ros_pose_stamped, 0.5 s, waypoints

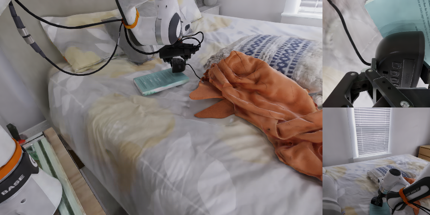R 727 267 70, 32 20 -93, -70 71 -8, 63. Camera 128 -383 489, 46 65 -61, 76 -64 -12
pose: {position: {x: 0.7272, y: 0.2673, z: 0.0702}, orientation: {x: -0.378, y: 0.906, z: 0.032, w: 0.188}}
gripper: {position: 0.0627}

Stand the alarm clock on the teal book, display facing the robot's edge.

pose: {position: {x: 0.6330, y: 0.2891, z: 0.0848}, orientation: {x: -0.666, y: 0.723, z: 0.066, w: 0.174}}
gripper: {position: 0.0231}
